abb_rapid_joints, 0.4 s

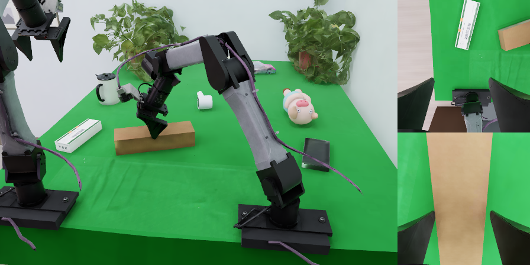R joints 45 131 110 -48 -23 -62, 334 83 69, -5 51 -86, 93 33 15, 87. L joints 11 85 110 -88 4 10, 270 355 318, 44 1 -90, 1 -100 -1, 87. Camera -600 -190 584, 87 11 -49, 12 -99 -1
T_ROB_R: MoveAbsJ [45.4,131.1,110.4,-48.3,-23.0,-61.9], vmax, fine, tool0;
T_ROB_R: g_MoveTo 87.0;
T_ROB_L: MoveAbsJ [11.0,85.4,109.9,-88.4,4.4,9.7], vmax, fine, tool0;
T_ROB_L: g_MoveTo 87.0;

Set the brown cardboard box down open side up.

T_ROB_R: MoveAbsJ [45.4,133.5,110.5,-48.8,-23.1,-61.9], vmax, fine, tool0;
